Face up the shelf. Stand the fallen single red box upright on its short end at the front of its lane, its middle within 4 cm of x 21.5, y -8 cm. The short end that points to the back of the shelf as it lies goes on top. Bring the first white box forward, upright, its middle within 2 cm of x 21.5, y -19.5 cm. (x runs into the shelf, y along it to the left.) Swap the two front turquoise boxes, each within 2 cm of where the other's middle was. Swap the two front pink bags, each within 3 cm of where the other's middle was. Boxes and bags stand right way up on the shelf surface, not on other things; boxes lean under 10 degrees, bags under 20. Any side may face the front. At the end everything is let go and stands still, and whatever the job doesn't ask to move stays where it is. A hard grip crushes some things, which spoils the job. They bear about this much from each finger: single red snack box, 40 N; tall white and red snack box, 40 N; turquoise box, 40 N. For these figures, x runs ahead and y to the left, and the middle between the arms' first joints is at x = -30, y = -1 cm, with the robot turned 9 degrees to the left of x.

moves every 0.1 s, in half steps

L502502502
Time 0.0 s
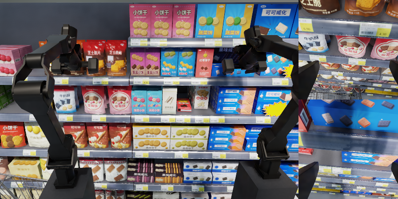C523 R605570486497565576600498506086 L425568475494564577600500507087

L507506510502502500500
L511510519504502502500
L520516529504504502500
L526522537506506504500
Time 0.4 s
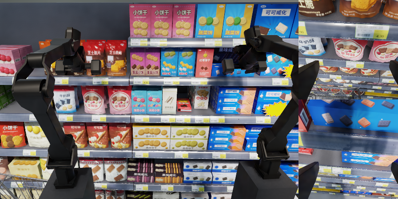C523 R605570486497565576600498506086 L427570479495563578600500505087

L532530542508506504500
L540534546510508503500
L548540546510508503500
L556544543510508503500
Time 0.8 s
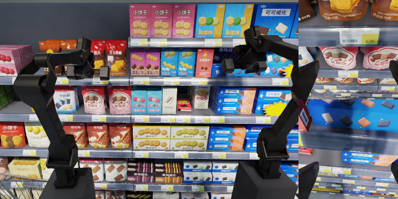C523 R605570486497565576600498506086 L437578489499557582600503500087

L562546541512508501500
L566548537514510501500
L570550528514510501500
L575552520514510501500
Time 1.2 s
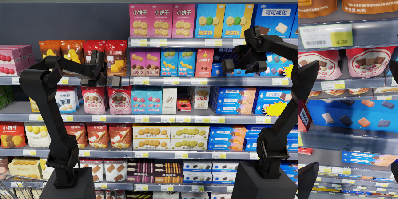C523 R605570486497565576600498506086 L450588495504549587600505493087

L575552510514510499500
L574554500514510497500
L572548492514510497500
L569546484514510497500
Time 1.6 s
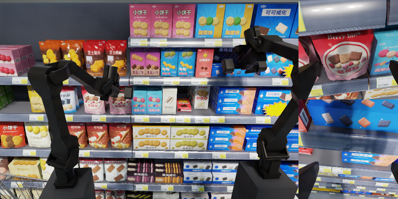C523 R605570486497565576600498506086 L465599494511540591599504486087

L565542479514508495500
L561538473514508495500
L554534467512508495500
L544530466510508495500
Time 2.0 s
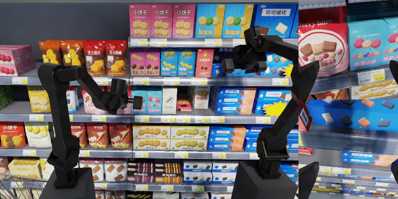C523 R605570486497565576600498506086 L475605489517533593598503481087

L538526466510508493500
L532522468508506496500
L524516471506504496500
L517512477506504496500
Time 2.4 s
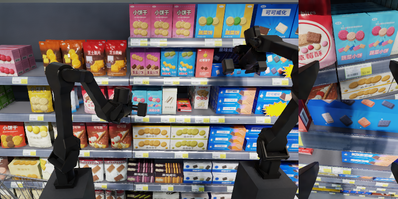C523 R605570486497565576600498506086 L482610482522527594597501477087

L513510481504504498500
L507504490
L504500496
hold
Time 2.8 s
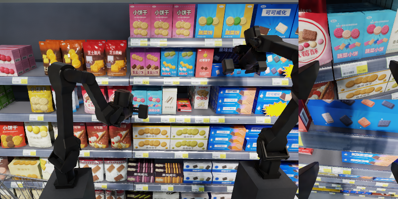C523 R605570486497565576600498506086 L483611480524525594597501475087

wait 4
R496504502
R487516511
R471534522502498500500
R456550530504496500500
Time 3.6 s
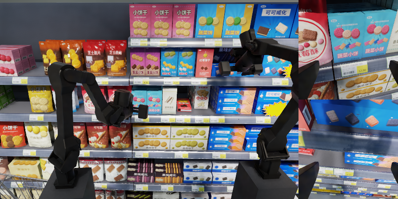C523 R601575489496565576600498507086 L483611480524525594597501475087

R442562533506494500500
R431576528504494500500
R421584520506494500500
R416588508506494500500
